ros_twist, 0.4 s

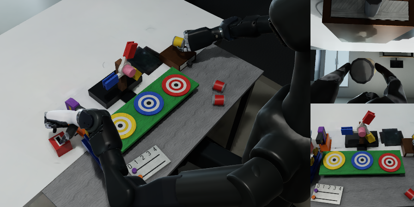R 597 -267 94, 90 4 -44, -5 100 -3, 42, tips 12 92 170, 12 150 187, -2 93 119, -22 96 123, -41 100 123. L 602 358 79, 5 34 -94, 99 -11 1, 39, tips 31 101 166, 32 163 174, 30 105 106, 50 108 102, 68 113 99. Camera -67 579 1036, 43 -45 -78, -72 -70 0

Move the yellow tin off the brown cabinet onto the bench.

right_twist: {linear: {x: 0.001, y: 0.001, z: 0.003}, angular: {x: 0.01, y: 0.00, z: 0.00}}
right_gripper: {position: 0.024}
right_thumb: {thumb_x: 0.000, thumb_y: 0.000, thumb_z: 0.000}
right_index: {index_x: 0.000, index_y: 0.000, index_z: 0.000}
right_middle: {middle_x: 0.000, middle_y: 0.000, middle_z: 0.000}
right_ring: {ring_x: 0.000, ring_y: 0.000, ring_z: 0.000}
right_little: {little_x: 0.000, little_y: 0.000, little_z: 0.000}
left_twist: {linear: {x: 0.000, y: 0.004, z: 0.005}, angular: {x: 0.00, y: 0.00, z: 0.00}}
left_gripper: {position: 0.046}
left_thumb: {thumb_x: 0.000, thumb_y: 0.000, thumb_z: 0.000}
left_index: {index_x: 0.000, index_y: 0.000, index_z: 0.000}
left_middle: {middle_x: 0.000, middle_y: 0.000, middle_z: 0.000}
left_ring: {ring_x: 0.000, ring_y: 0.000, ring_z: 0.000}
left_little: {little_x: 0.000, little_y: 0.000, little_z: 0.000}
